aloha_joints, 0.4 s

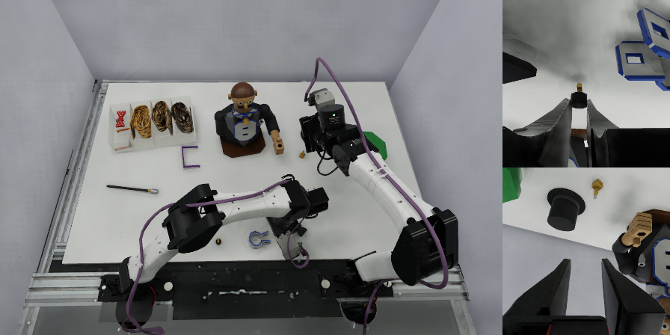R joints 20 79 64 -22 10 -4, 381 -200 188, 79 10 -60, -25 95 -17, 37. L joints -71 130 106 -68 -10 83, 202 -71 33, 15 10 -98, -45 89 2, 15. Camera -170 17 962, 50 -3 -87, -2 -100 3
[-1.233, 2.267, 1.852, -1.194, -0.180, 1.446, 0.16, 0.351, 1.385, 1.118, -0.384, 0.180, -0.069, 0.41]

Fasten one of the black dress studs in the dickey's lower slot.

[-1.238, 2.233, 1.916, -1.264, -0.181, 1.448, 0.00, 0.351, 1.385, 1.118, -0.384, 0.180, -0.069, 0.41]
